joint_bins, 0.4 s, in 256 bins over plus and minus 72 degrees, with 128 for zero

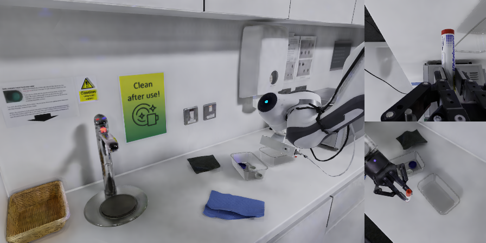R joints 60 10 -73 -127 -55 128 116, 520 -263 152, 0 -79 -62, 100 -3 3, 18. Camera 132 642 533, 75 -58 -31, -61 -79 -2

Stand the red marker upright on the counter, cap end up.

123 148 139 120 119 132 149 0
